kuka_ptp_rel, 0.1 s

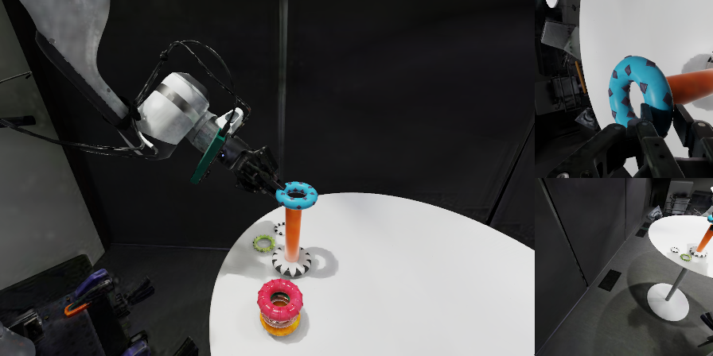R joints 3 10 0 -133 -83 131 44, 571 -118 226, 36 -73 -58, -24 52 -82, 27. Camera 186 -484 542, 61 63 -47, 72 -70 -1

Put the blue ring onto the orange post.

PTP_REL {A1 0.01, A2 -0.04, A3 -0.12, A4 -0.04, A5 -0.04, A6 0.22, A7 -0.08}
GRIP(14.4)
